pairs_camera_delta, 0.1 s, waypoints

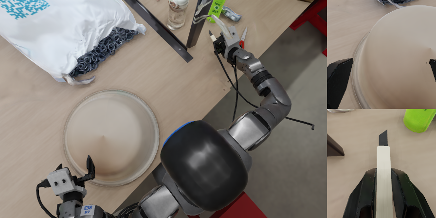R 206 -256 924, -42 -57 71, 87 -48 12, 14. L -259 158 701, -21 -68 70, 95 -30 0, 82. Camera 923, 0 -15 -99

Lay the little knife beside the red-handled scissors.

R: position x=+12 y=-13 z=+42 rotation rx=-0.8 ry=+3.6 rz=+3.0 grip=-13 | L: position x=+0 y=+0 z=+0 rotation rx=+0.0 ry=-0.1 rz=+0.0
